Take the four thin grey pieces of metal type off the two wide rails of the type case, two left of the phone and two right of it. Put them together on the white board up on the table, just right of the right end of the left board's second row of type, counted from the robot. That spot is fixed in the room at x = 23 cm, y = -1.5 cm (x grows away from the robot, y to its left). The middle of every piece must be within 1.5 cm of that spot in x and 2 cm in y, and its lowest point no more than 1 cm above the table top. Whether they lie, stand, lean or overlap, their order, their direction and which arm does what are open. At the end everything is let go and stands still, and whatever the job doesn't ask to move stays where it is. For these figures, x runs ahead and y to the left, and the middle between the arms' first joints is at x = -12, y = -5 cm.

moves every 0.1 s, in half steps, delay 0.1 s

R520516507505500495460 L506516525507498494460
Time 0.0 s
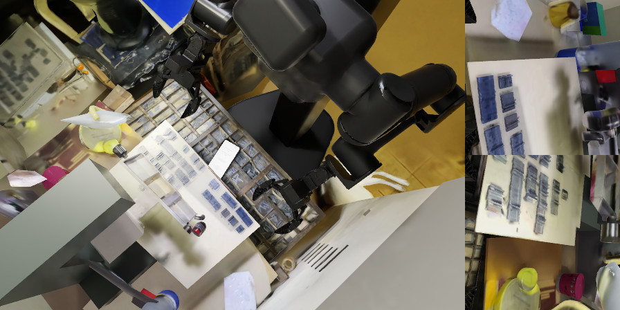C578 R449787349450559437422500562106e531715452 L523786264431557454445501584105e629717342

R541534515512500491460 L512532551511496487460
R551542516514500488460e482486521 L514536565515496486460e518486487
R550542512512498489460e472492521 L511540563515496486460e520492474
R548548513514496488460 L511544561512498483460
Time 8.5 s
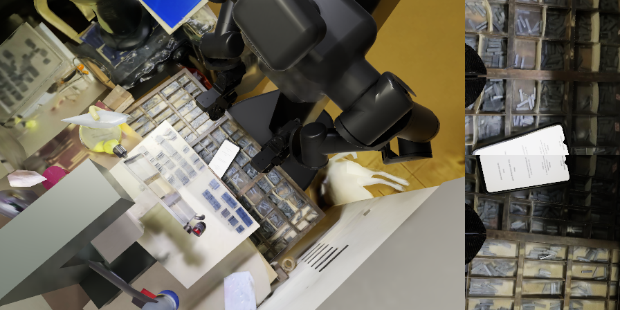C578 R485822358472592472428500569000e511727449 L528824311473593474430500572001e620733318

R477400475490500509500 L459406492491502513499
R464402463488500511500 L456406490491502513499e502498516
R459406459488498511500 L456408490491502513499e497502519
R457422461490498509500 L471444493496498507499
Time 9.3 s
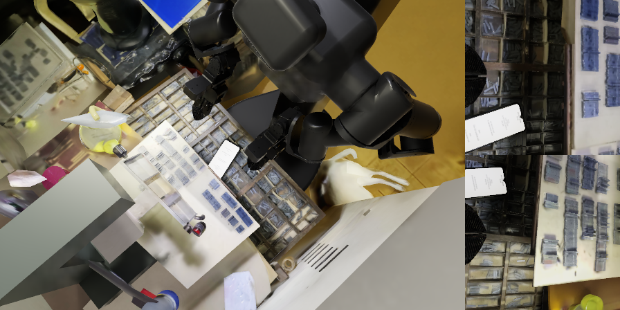C578 R473792346463585461427500569000e510726450 L519803308465588467431499573001e621733320

R479472481495500505500
R479472481495500505500
R484478483
R485482487
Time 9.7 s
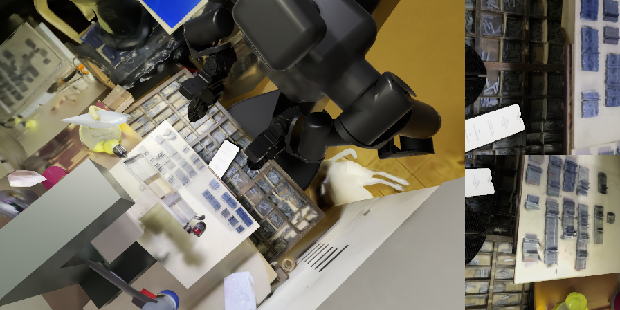C578 R470788344462583459427500568000e509728448 L519803308465588467431499573001e621733320

R486484487497502503500
R487486489e483504498
R491486490e479504499
R491488490
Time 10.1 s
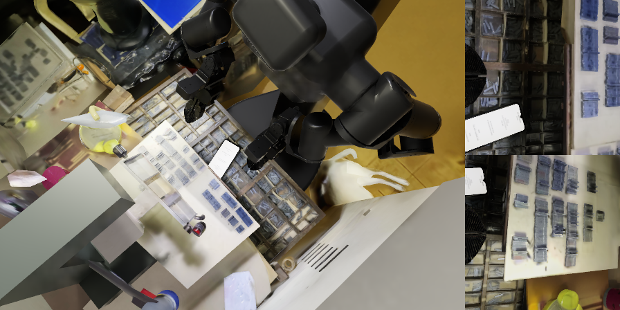C578 R468785342460582459428500569000e508729447 L518803308465588467431499573001e621733320

R489490490497500503500
R492492492
R499498496
hold
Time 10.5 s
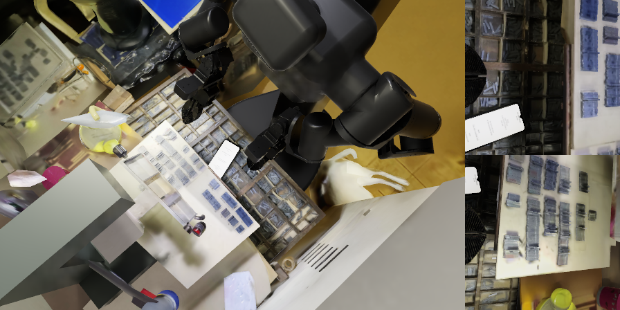C578 R466783341459581458428500569000e506730446 L518803308465588467431499573001e621733320

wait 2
R510528508503500495517 L490486492499500502499
R518556516508500492517 L480470484497502505499
R524572523510500489514 L473462484495502505499
R515546513506500492506 L483476490
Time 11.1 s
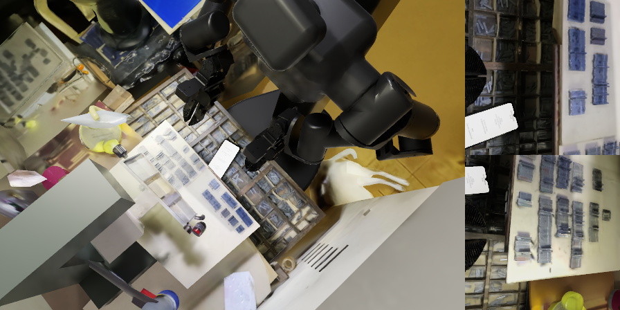C578 R468790342462583460428500569013e506730447 L516799306463586466431499573001e620734320

R516548517507500494500 L477472489499500504499
R518560516506500492500 L469462481497502505499
R524572523510500491500 L458452473496502507499
R514548517509500494500 L471470482
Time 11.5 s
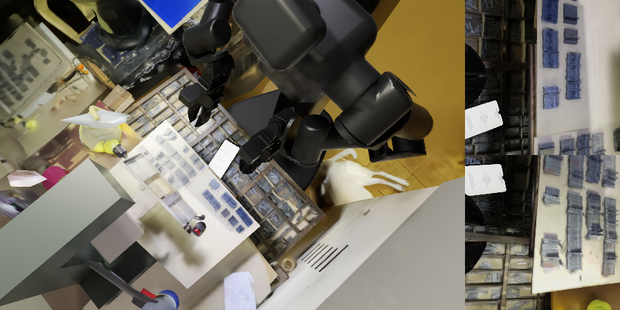C578 R472803347467588465428500569017e507730447 L510791302460584464432499573001e615737320

R515546513507500494500 L469472483497504503499
R517558512506502492500 L460470479497508503499
R523570519508502490500 L448462472495510505499
R513546511505500495500 L466474479497506503499
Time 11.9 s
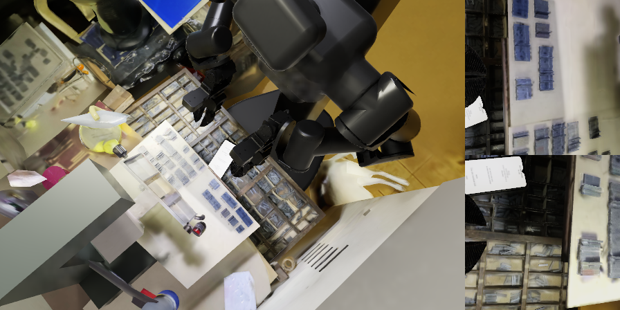C578 R476814350472591470428501569017e507731446 L502785299456583464436499577001e607742318

R513546511507500494500 L462484480499506502499
R517558512508500492500 L450490481499510502499
R521568518508502492500 L440486474495510505499
R513544511505502495500 L461490483497506503499
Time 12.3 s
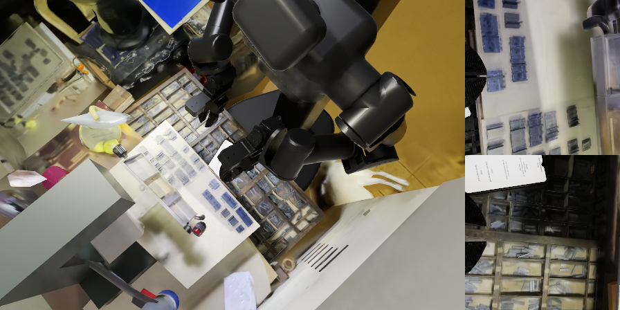C578 R479825353476594474428500570017e507732444 L493782294452581465440499580001e598746315

R515546511507500494500 L462504487499506502499
R517558512508500492500 L451514485499510502499e469508450
R521570518508500492500 L444516481497510503499e464506439
R511544510505500495500 L464512486497508503499
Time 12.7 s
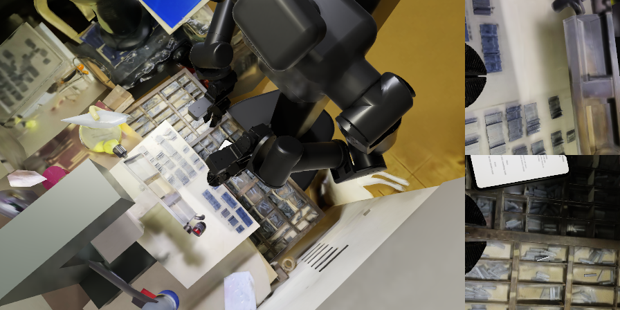C578 R482836356480596479428500570017e507734441 L483783291449579467444499583001e591748309

R513544511505500497500 L473522492
R517558510503502497500 L473538492500504500499
R519554512 L481536497
R515536509 L493528498
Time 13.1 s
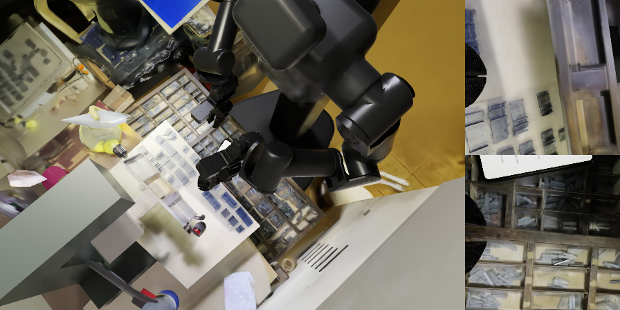C578 R485844359482597482429500570017e507736438 L478787289447578468446498584001e588748303

R506516501 L497518503e502496475
R502506500 L500514502e504496472
R499500494 L500508502500502498514
R499500496 L502506501500502498507
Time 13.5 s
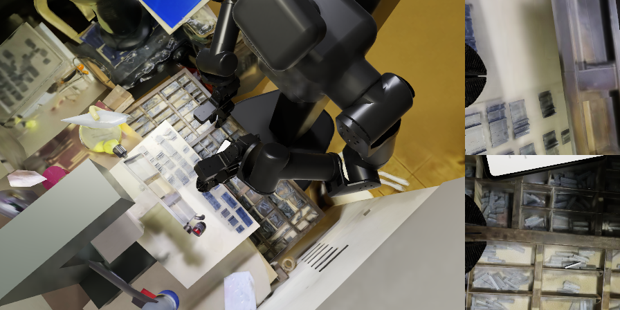C578 R486848360482597482429500570017e508736438 L477790289447578468446499584002e588747300

L502504501500502498505
L502504501
L503492503
L503480503e498498490
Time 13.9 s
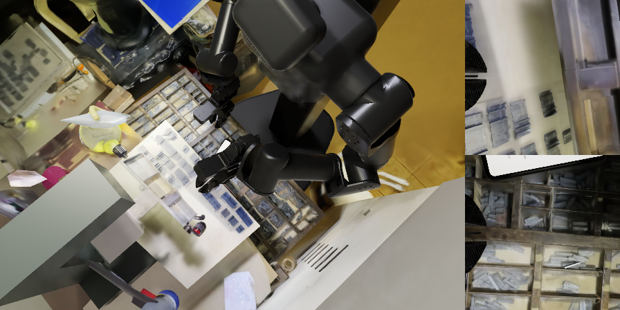C578 R486848359482597482429500570017e508737438 L478790289448579468447500585007e588747299

L515458513e508498498
L533448517
L534456521
L546484522503490497512
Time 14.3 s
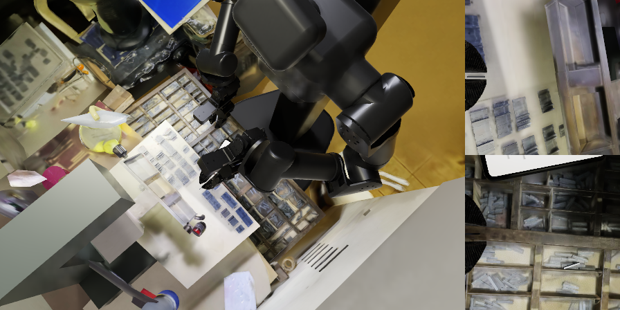C578 R486848359482597482429500570017e508737438 L482781292447579468447500585007e590747301

L562504526507478494512
L559514529506480492509
Re490500502 L557518531506480492500e539490567
Re488500503 L563522532508476492500e545484573
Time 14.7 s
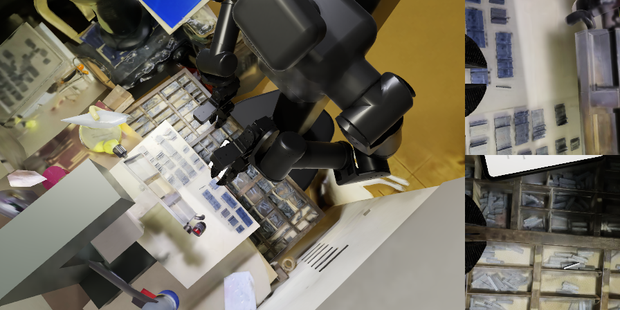C578 R486848359482597482429500570017e507737438 L493781295456581462434500576018e597746310

L559524531511480493500
L554532526509482494500
L556542525506482492500
L550542527506486492500
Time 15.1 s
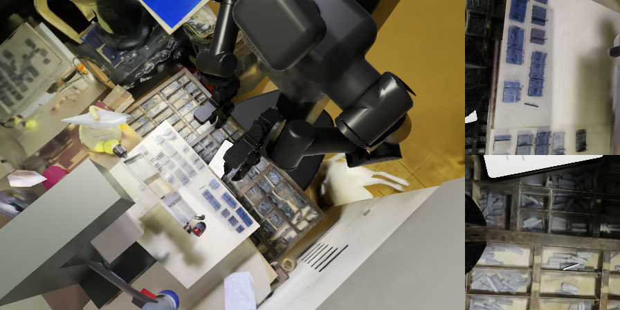C578 R486848359482597482429500570017e506737438 L504787299465585460423499564018e605742320

L539552523509488494500e530478538
L533564519509488494500e523482536
L530560515507490494500
L521562509507490494500
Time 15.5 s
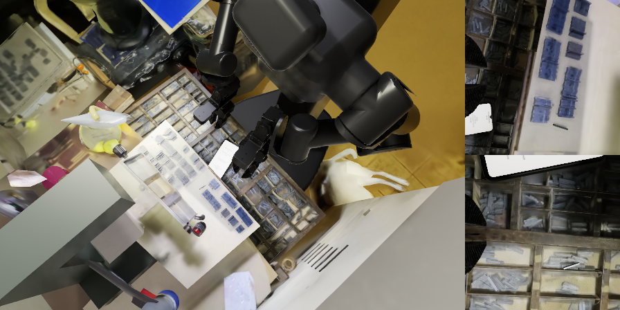C578 R486848359482597482429500570017e506737438 L510796302471587461418499558018e609740326

L516570506507488494500
L514564505505490495500
L516564504507492494500
L515570501509490494500
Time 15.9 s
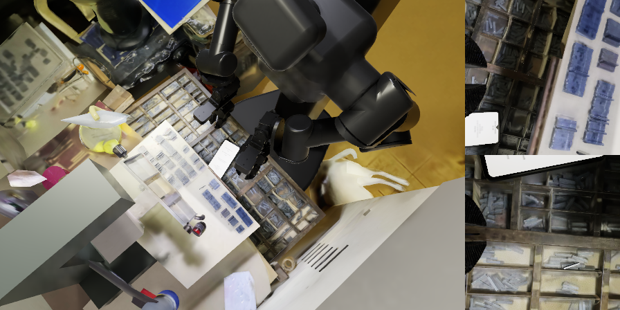C578 R486848359482597482429500570017e506737438 L512808303476590462414499551018e609739328

L514562499507490494500e492508483
L514560497507492496500e495508472
L517568494509494496500
L519560493507494494500
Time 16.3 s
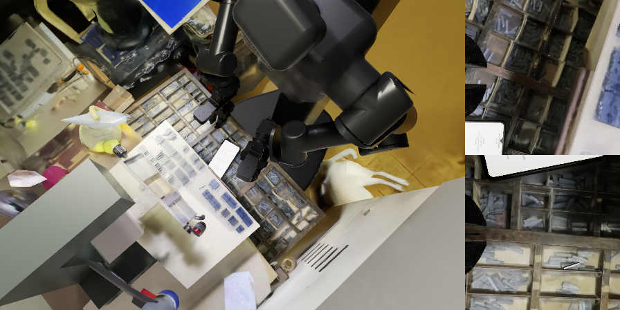C578 R486848359482597482429500570017e506737438 L515821302481592466411498545018e607741326

L520560489507492494500
L519562493509492496500e491508471
L522558488507492496500e493508465
L518548489505496497500
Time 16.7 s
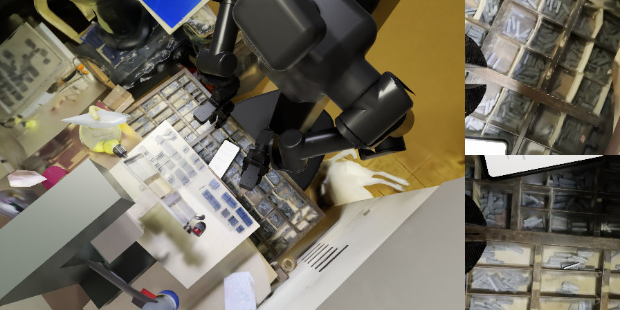C578 R486848359482597482429500570017e506737438 L518833300486595471408499539018e605742323

L514538497505498497500
L513532493503498497500
L509526496504496499500e498504476
L510520498e500502473
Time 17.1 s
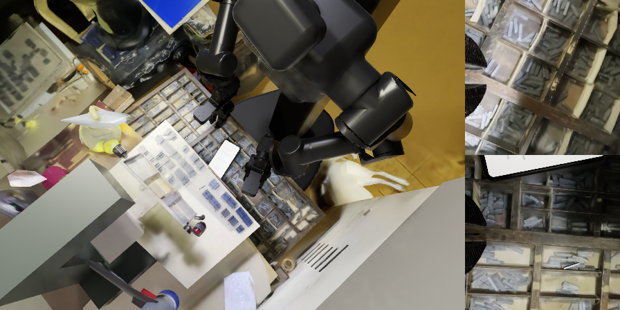C578 R486848359482597482429500570017e506737438 L521840299488596474407499537018e604743320

L507514496
L506514501
L506514501
L510516500
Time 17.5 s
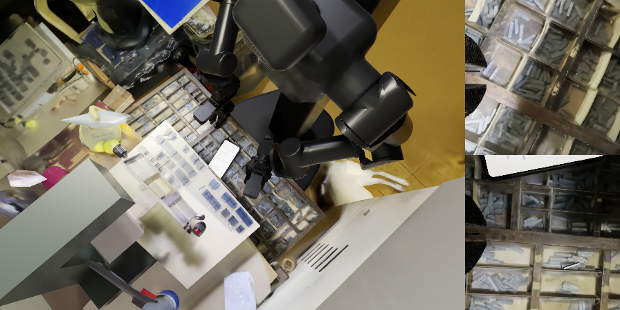C578 R486848359482597482429500570017e506737438 L522843298489596474407499536018e604743317

L508516498e499502478
L506510499e501502477
L504504499
L503502503
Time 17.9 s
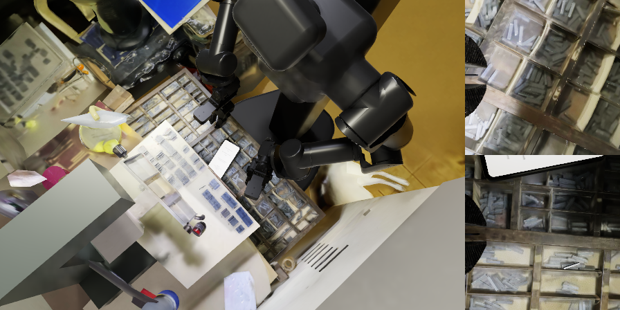C578 R486848359482597482429500570017e506737438 L522845298488596474407499536018e604743314

L504502501
L504502501
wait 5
R500506500500498500493 L500508502501498498491
R498512500500496500493 L503512503501498498491
R498510500500496500495 L499508502500498500493
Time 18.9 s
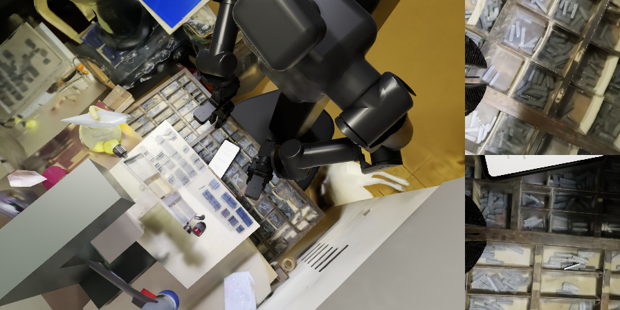C578 R486848359483597482428500570014e506737438 L523847298490596474407500536014e604743314

R500510498 L498508499
R500512498 L496512501e491504488
R501508498 L496508501e492504483
R501504498 L498504499
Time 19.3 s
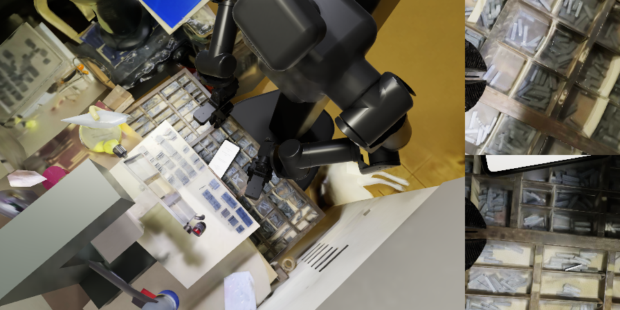C578 R486851360483597482427500569011e505737437 L523849298490596474406499535009e603744313

R503504497 L500504498
R501506498 L500506498
R503506495 L498506499
R501504496 L498502499
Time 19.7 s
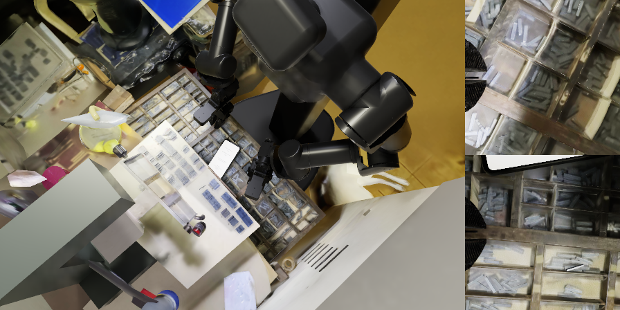C578 R485852360483597482427500569011e505738437 L524850298490596474406500535009e603744312

R503502497 L496502499
R501502498 L496500501e495502487
R503502497 L496500501e496502484
R503500497
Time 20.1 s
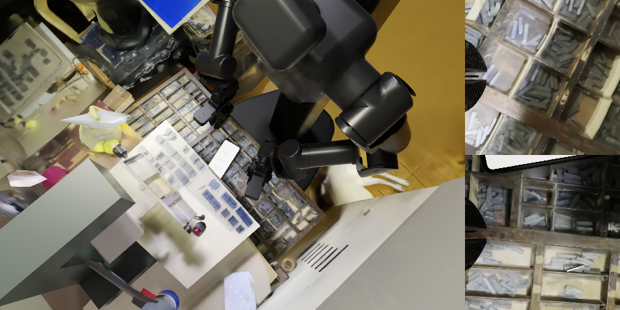C578 R485852360483597482427500569011e505738436 L523850299490596474406499535009e602744311

R503500497
R501500498
R501500498
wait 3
R503500497500500500490 L500500500501500498491
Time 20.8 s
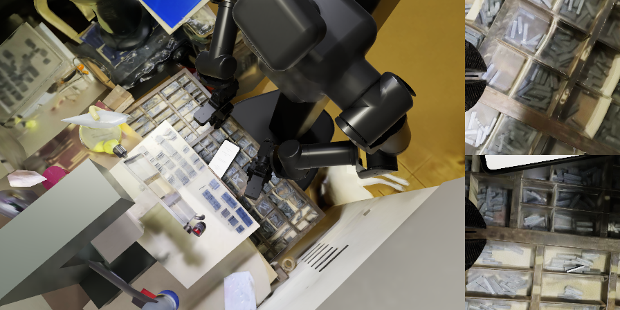C578 R486852359483597482427500569011e505738436 L523850299490596474406499535009e602744311

R503500497500500500490 L500500502501500498492
R501500498500500500494
hold
hold
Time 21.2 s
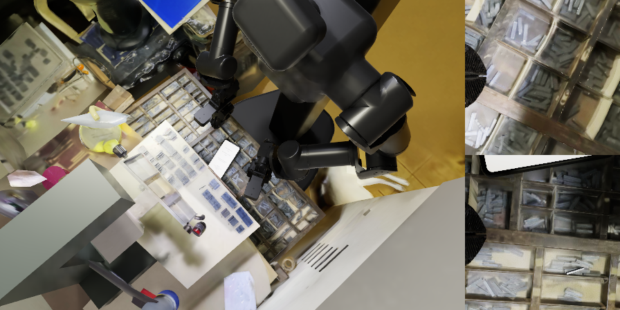C578 R486852359483597482427500569001e505738436 L523850299491596475406500535001e602744310

hold
R502490500 L499490502
R502480500 L500480502
R501454498 L499454502497504503499
R497434503498500500500 L497436503495506503499
R493410498491500506500 L490420509491510504499
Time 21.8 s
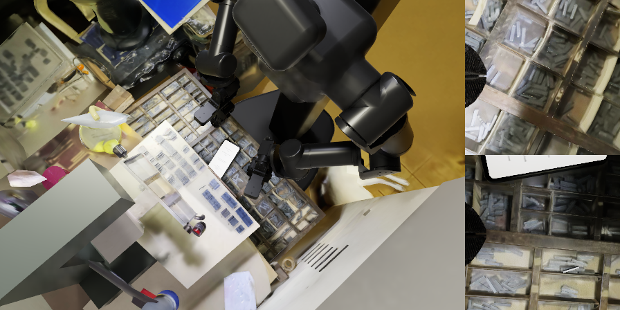C578 R486846358483597482427500569001e506736439 L523844298490596473407500536001e605743310

R493396498488500511500 L484410512489512507499
R496390493488500509500 L481408515489514507499
R495390489488500509500 L479408515489514507499
R484394483486500512500 L475408516489514507499
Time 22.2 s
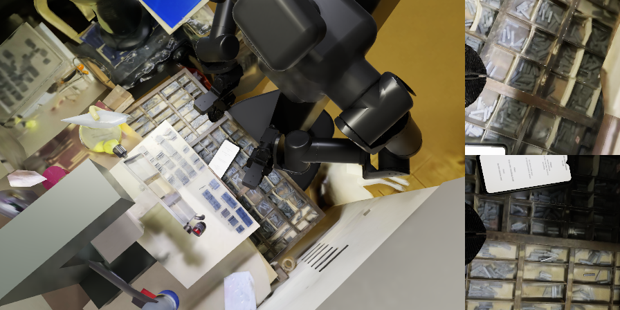C578 R484825357476594475427500569001e507729447 L520826300484593466410500544001e610741308

R480396478486500512500 L474408519490514509499
R468400469488500511500 L471410517490514509499e509496527
R462404464488498509500 L471412517490514509499e505498538
R458418463488498509500 L482448513495506505499
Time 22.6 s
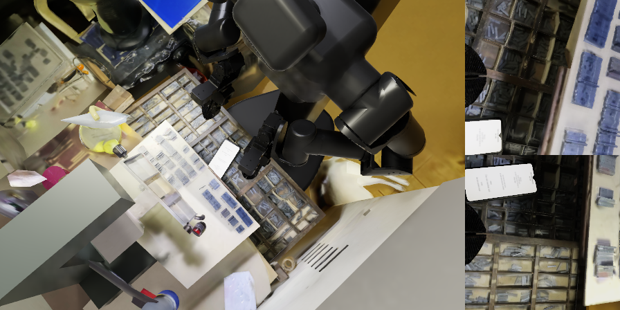C578 R480805352469589467427500569001e507725452 L514807302476589461415500553001e612740309

R459432467490500511500e502510489 L495484505
R464444470492500508500e503514487
R476462479493500506500 Le504498534
R477468483495500505500 Le504496540
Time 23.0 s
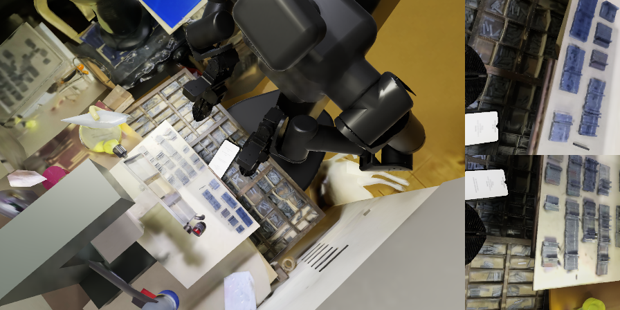C578 R472792345464585461427500568001e506727450 L513803303473587460416500555001e612739313

R482470484497500503500
R479470481495500503500
R482476484495500505500
R487480489 Le500498527
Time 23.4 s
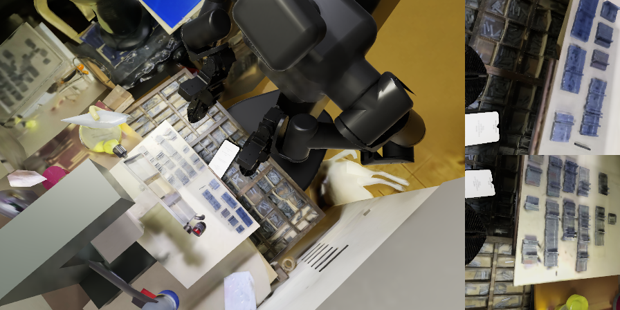C578 R469788343462583459427500568001e505729448 L513803303474588460416500554001e612739318

R490482492 Le501496531
R489484490496500501500e484502500
R489484490e480500503
R492486494499500502500
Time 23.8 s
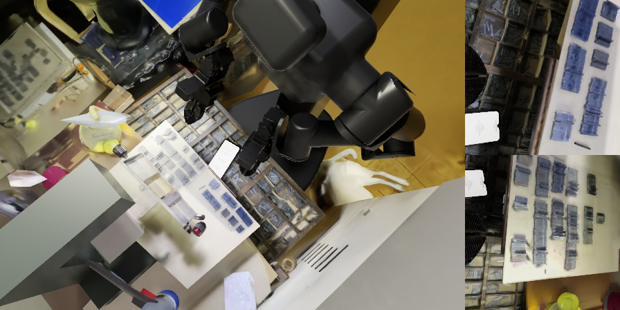C578 R468785341462582458427501568001e504730447 L513803303474588460416500554001e612739321

R492488494
R497492495 Le499498515
R497494497 Le499498513
R500496498
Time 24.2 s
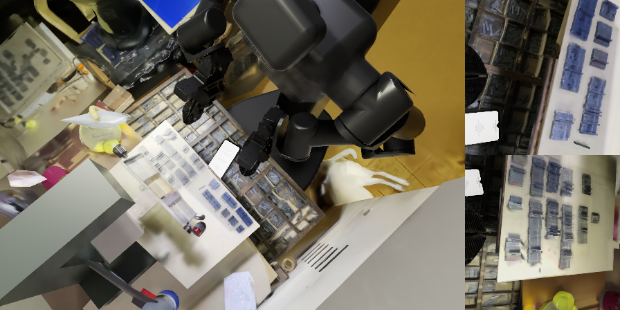C578 R466784340461582458427500568001e502730447 L513803303473588460416500555001e612739322

R500496498
Re493494506
Re493494506
hold
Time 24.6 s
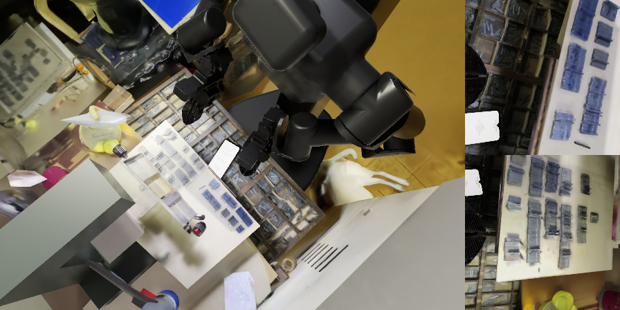C578 R466783340461582458427500569001e502731446 L513803304473588460416500555001e612738322

hold
hold
R495496470497496503500
R490494441495492505500
R490494426495490505500
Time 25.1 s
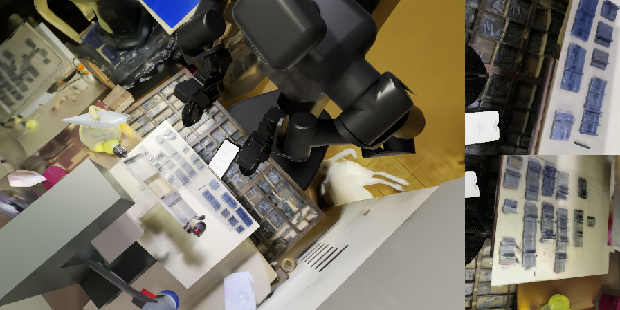C578 R465783335460580456425500566001e499734442 L513803304474588460416499554001e612738322

R494492423495490503500
R495492431495492503500
R504492431495492503500
R511494429495490503500 Le499498513
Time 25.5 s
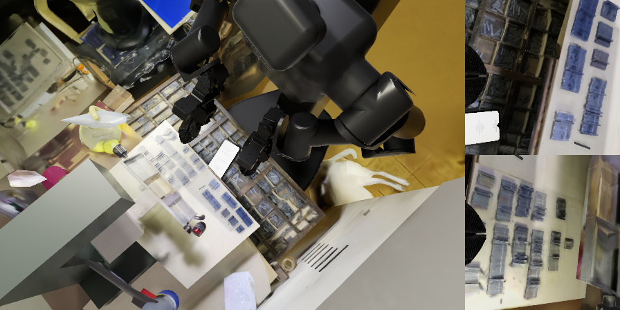C578 R465782321461578451421500562001e496741430 L513803304474588460416500554001e612738322

R512494433495490503500 Le499498515
R519496436495492503500
R527496434495492503500
R530496437494492501500
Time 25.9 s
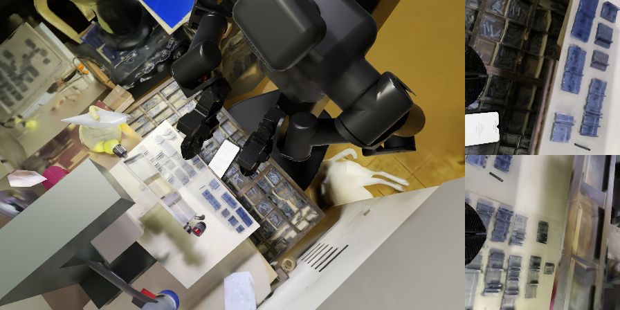C578 R469781308462575446418500557001e494745420 L513803303474588460416500554001e612738324

R528506438
R529514435e492512442
R529514443e487510448
R520524454
